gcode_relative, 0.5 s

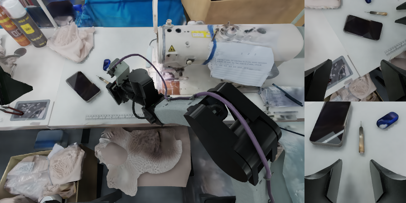R 427 147 41, 58 77 -28, 80 -60 -2, 50. L 356 383 204, 71 -42 -57, -50 -87 2, 87. Camera 99 16 569, 44 -3 -90, -3 -100 1

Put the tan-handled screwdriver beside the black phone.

T1 G91 G1 X-32.0 Y-24.6 Z-0.3 A-0.9 B1.2 C0.0 S70.4
T2 G91 G1 X0.0 Y0.0 Z0.0 A0.0 B0.0 C0.0 S87.0
